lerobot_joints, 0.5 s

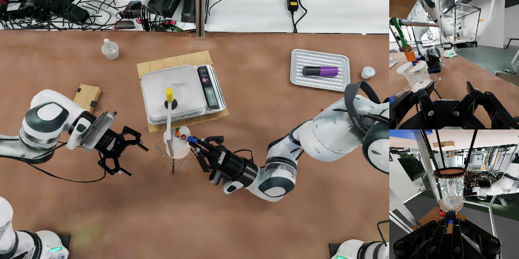R joints 20 41 26 -139 147 72 -12, 326 18 227, 34 82 46, -93 37 3, 14. L joints 70 47 -89 -154 -34 139 126, 260 184 203, -45 -83 -34, -88 48 0, 88. Camera 3 0 1023, 42 2 -91, 3 -100 -1
{"right_j1.pos": 20.3, "right_j2.pos": 40.5, "right_j3.pos": 25.9, "right_j4.pos": -139.2, "right_j5.pos": 147.3, "right_j6.pos": 72.5, "right_j7.pos": -12.1, "right_grip.pos": 16, "left_j1.pos": 70.2, "left_j2.pos": 47.4, "left_j3.pos": -88.5, "left_j4.pos": -153.8, "left_j5.pos": -33.9, "left_j6.pos": 139.3, "left_j7.pos": 125.9, "left_grip.pos": 100}

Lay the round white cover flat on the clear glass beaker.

{"right_j1.pos": 19.8, "right_j2.pos": 40.8, "right_j3.pos": 25.7, "right_j4.pos": -138.8, "right_j5.pos": 144.6, "right_j6.pos": 73.0, "right_j7.pos": -13.6, "right_grip.pos": 0, "left_j1.pos": 70.2, "left_j2.pos": 47.4, "left_j3.pos": -88.5, "left_j4.pos": -153.8, "left_j5.pos": -33.9, "left_j6.pos": 139.3, "left_j7.pos": 125.9, "left_grip.pos": 99}
